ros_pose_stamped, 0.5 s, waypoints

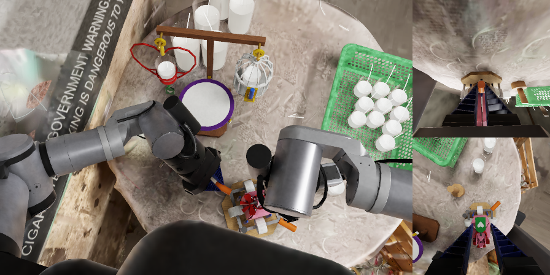R 287 -126 176, 9 -19 -98, -87 -49 1, 42. L 294 16 57, -12 -48 -87, 97 -25 0, 16. Camera 138 7 914, 30 9 -95, 27 -96 0
right_pose: {position: {x: 0.2870, y: -0.1258, z: 0.1763}, orientation: {x: 0.858, y: -0.502, z: 0.089, w: 0.060}}
right_gripper: {position: 0.0424}
left_pose: {position: {x: 0.2940, y: 0.0163, z: 0.0572}, orientation: {x: 0.764, y: 0.592, z: -0.202, w: 0.160}}
left_gripper: {position: 0.0161}

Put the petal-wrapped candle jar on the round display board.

right_pose: {position: {x: 0.2739, y: -0.0983, z: 0.1863}, orientation: {x: 0.851, y: -0.493, z: 0.158, w: 0.093}}
right_gripper: {position: 0.0818}
left_pose: {position: {x: 0.2940, y: 0.0163, z: 0.0352}, orientation: {x: 0.763, y: 0.592, z: -0.205, w: 0.157}}
left_gripper: {position: 0.0357}
